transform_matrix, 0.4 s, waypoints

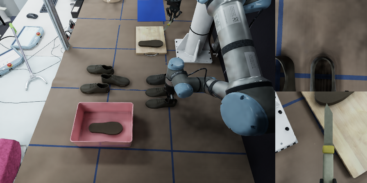R 153 -251 102, 12 23 -97, 88 -47 0, 17. L 220 492 60, 0 0 -100, -5 100 0, 70. Camera 382 1123 1031, 2 -57 -82, -100 -3 -1
right matrix: 0.452 0.884 0.119 0.153 0.854 -0.468 0.227 -0.251 0.256 -0.001 -0.967 0.102; gripper: 0.017
left matrix: -0.999 -0.046 -0.001 0.220 -0.046 0.999 -0.001 0.492 0.001 -0.001 -1.000 0.060; gripper: 0.070

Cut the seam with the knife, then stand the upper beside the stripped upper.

right gripper: 0.000
left matrix: -0.999 -0.046 -0.001 0.220 -0.046 0.999 -0.001 0.493 0.001 -0.001 -1.000 0.064; gripper: 0.082
